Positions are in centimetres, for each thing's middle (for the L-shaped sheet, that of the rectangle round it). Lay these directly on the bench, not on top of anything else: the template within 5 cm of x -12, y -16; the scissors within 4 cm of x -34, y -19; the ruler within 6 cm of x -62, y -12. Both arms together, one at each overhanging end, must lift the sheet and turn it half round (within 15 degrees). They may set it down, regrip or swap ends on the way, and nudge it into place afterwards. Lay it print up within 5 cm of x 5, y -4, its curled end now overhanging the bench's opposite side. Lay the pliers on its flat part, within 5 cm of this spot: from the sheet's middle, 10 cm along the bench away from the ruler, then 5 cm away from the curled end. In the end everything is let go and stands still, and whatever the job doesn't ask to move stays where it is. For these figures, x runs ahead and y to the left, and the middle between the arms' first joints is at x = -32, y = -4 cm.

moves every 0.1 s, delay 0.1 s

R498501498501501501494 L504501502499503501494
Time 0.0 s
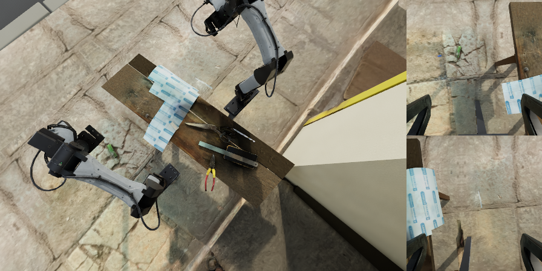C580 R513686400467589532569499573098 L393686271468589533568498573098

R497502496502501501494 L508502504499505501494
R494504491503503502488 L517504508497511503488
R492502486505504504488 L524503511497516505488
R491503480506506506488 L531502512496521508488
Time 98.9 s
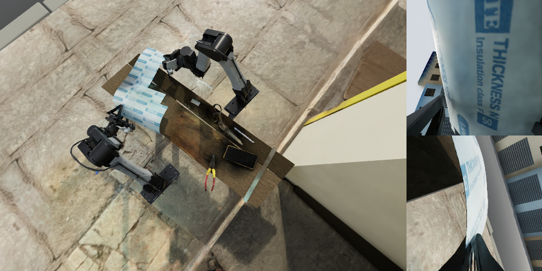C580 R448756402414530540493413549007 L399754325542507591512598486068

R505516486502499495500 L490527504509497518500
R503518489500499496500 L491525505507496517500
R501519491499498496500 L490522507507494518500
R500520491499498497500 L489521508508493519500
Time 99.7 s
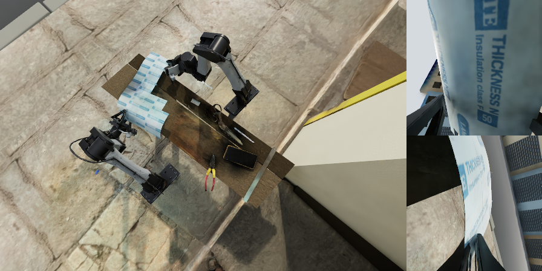C580 R450762399416536541487413548008 L400764323547504588514598488069

R499517493497497498500 L488513509507491519500
R499518493497497498500 L488513509507491519500
R498518493497497498500 L488513510508491519500
R498517493497497498500 L488512510507490519500
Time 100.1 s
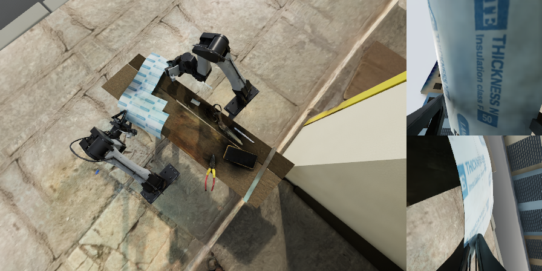C580 R450764399416537541485414548009 L400767323548504588512599489069

R498515493497497498500 L489510509506490518500
R498514494496497499500 L489508509506489517500
R498514494496497499500 L489508509506489517500
R497514494496497499500 L489508509506489517500
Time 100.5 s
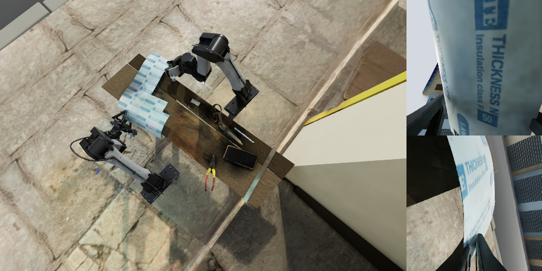C580 R450764399416537540485413548009 L400767323548504588511599490069

R497514494496497499500 L489508510505489517500
R498513494496498499500 L489508510505489517500
R498511493496498499504 L489507509505490516500
R499509493496498499500 L489506509504490514500
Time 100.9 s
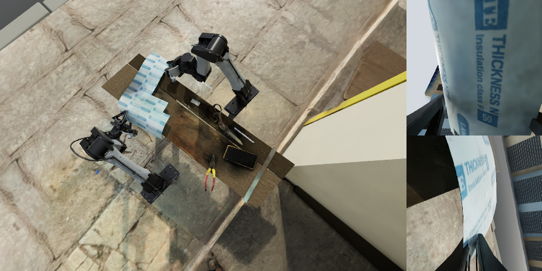C580 R450766399416537540485413548010 L400768323547504588507599492069

R499507493496498499500 L489505509503490512500
R500506494497498499500 L489505509502490510500
R499505494497498500500 L489505509502490509500
R500505494497499500500 L489505509502490509500
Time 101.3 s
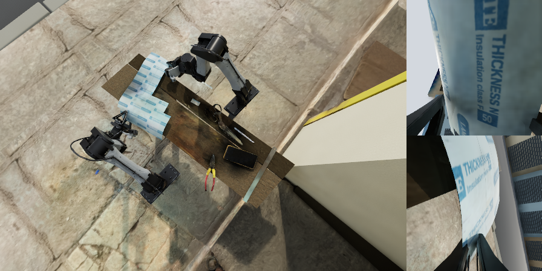C580 R450766399416537540484414548011 L400768323547504588505600493069

R500504494497499500504 L489504509501491509500
R500504494497499500500 L489504509501491508500
R500503494497499500500 L489503509501491508500
R500503494 L489503509500491506500
